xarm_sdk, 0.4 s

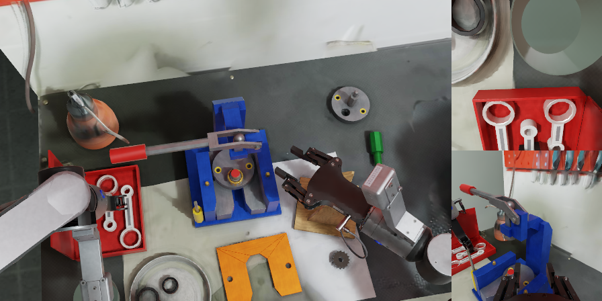R 421 -121 169, 71 69 -12, 70 -72 0, 36. L 442 197 21, 25 -1 -97, 1 100 0, 13. Camera 170 21 918, 36 -6 -93, -15 -99 0
right.set_servo_cartesian([421.1, -121.2, 169.1, 178.4, -82.9, 45.9])
right.set_gripper_position(431)
left.set_servo_cartesian([441.6, 196.8, 21.3, -179.8, 14.2, 179.5])
left.set_gripper_position(153)

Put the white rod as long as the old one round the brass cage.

right.set_servo_cartesian([421.1, -121.2, 169.0, 178.2, -82.8, 46.2])
right.set_gripper_position(419)
left.set_servo_cartesian([437.4, 192.2, 54.2, -179.8, 14.2, 179.5])
left.set_gripper_position(8)
